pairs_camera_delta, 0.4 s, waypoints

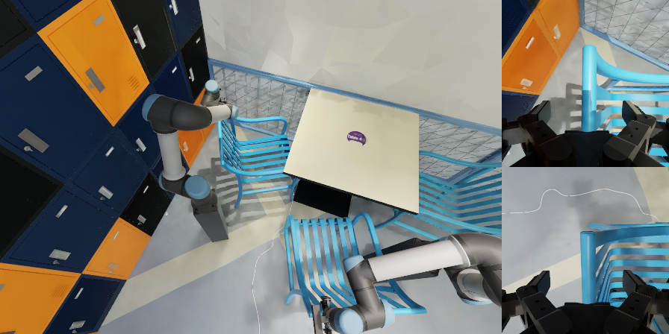R 307 628 969, 0 49 87, -1 -87 49, 85. L -230 -403 1552, -6 14 99, 99 -12 7, 85. Camera 1270, 0 -49 -87

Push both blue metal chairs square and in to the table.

R: position x=+13 y=+7 z=+18 rotation rx=+0.0 ry=-0.2 rz=-0.3 | L: position x=-2 y=-7 z=+18 rotation rx=+0.1 ry=-0.2 rz=-0.1
